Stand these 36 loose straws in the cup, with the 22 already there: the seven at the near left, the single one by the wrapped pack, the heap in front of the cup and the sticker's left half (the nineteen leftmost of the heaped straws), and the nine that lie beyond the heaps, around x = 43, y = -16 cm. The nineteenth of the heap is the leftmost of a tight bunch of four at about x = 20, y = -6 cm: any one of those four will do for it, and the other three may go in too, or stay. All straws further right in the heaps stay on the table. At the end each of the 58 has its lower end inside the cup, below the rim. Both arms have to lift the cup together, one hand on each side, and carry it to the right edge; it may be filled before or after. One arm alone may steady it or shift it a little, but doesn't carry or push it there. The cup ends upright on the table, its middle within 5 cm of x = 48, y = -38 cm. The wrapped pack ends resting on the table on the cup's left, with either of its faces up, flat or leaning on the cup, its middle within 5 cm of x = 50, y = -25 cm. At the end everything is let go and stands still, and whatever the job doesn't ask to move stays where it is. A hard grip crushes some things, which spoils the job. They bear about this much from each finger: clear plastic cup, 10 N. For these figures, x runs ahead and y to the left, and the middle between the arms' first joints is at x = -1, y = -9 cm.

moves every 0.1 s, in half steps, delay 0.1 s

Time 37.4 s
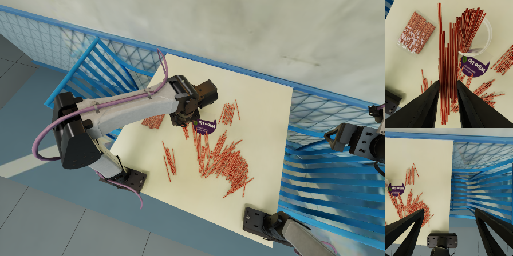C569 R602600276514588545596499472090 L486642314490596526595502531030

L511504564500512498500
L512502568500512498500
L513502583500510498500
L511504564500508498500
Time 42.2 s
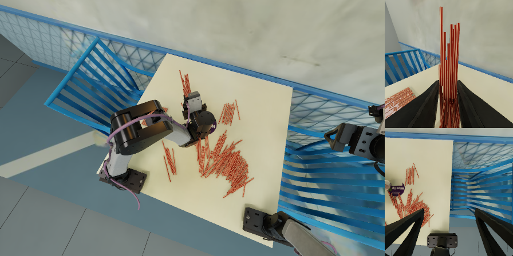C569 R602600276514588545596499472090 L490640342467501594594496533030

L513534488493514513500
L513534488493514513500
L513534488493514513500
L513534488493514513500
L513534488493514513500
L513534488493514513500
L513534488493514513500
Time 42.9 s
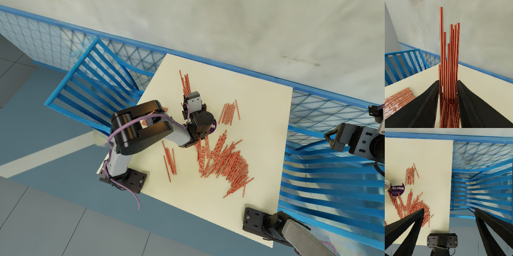C569 R602600276514588545596499472090 L490640341467501595594495533030

L512534490493512515500
L512534490493512515500
L512534490493512515500
L512532490493512515500
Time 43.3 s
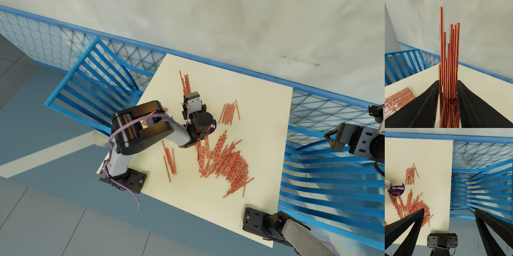C569 R602600276514588545596499472090 L490640341468501595595495532030

L512534490491512514500
L512534490491512514500
L508510493493512515500
L503486495493512515500
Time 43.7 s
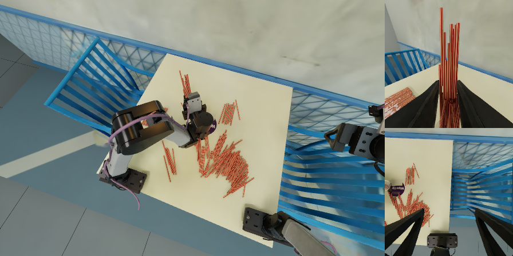C569 R602600276514588545596499472090 L491641341468501595595496532030

L511484488493512513500
L516484481494510511500
L521486480497508505500
L521486480500506500500
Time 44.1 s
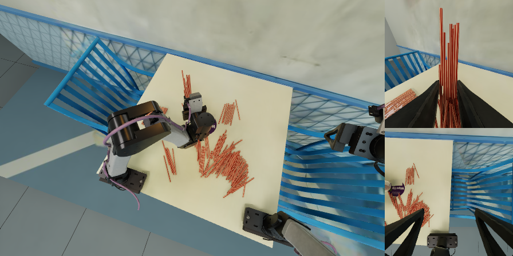C569 R602600276514588545596499472090 L491640340471503596596504529030

L518484482501506496500
L516484483501504494500
L514482485501502494500
L511484486502502492500
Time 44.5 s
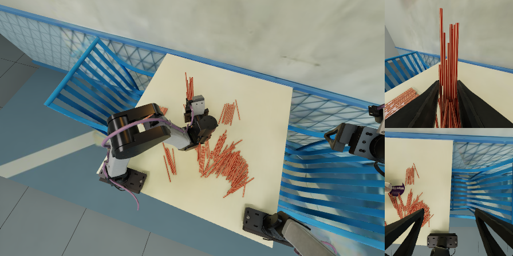C569 R602600276514588545596499472090 L494642337473503596596508526028

L509480488505500489507
L508474493505500487500
L507470497507500485500
L506470499507498485507
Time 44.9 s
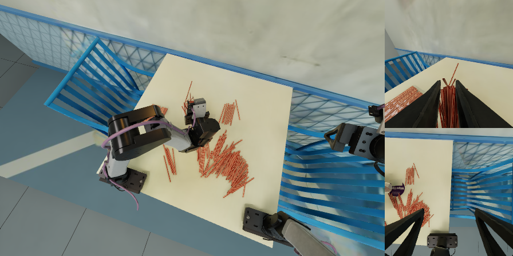C569 R602600276514588545596499472090 L494643336474504596596510526025

L504470499507498485500
L504472499507500487500
L506472499505500487507
L506474499505500487500
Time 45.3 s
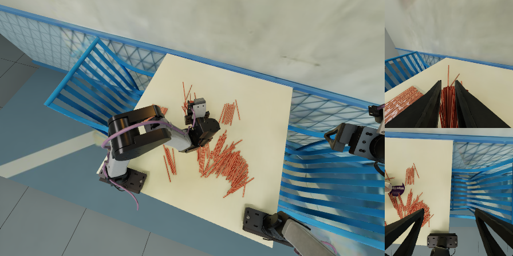C569 R602600276514588545596499472090 L494642336473504596596509526022

L506474499505500489500
L506472499505500487507
L506470499507500485500
L506470499507500485500
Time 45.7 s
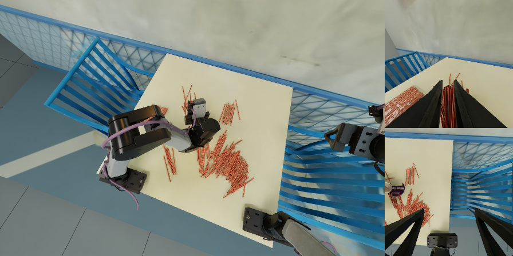C569 R602600276514588545596499472090 L494643336473504596596510526018

L506470499507500485507
L506472499505500487500
L506474499505500487500
L506474499505500489507
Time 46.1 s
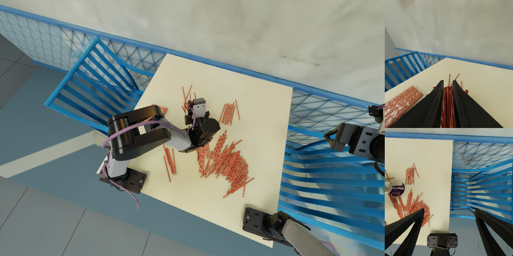C569 R602600276514588545596499472090 L494643336473504596596509526015

L506470499507500487500
L506470499507500485500
L506470499507500485507
L506474499505500487500
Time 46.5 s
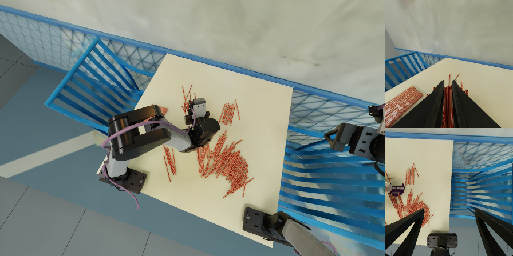C569 R602600276514588545596499472090 L494642336473504596596509526012

L506474499505500489500
L506474499505500489507
L506472499505500487500
L506472499507500485500
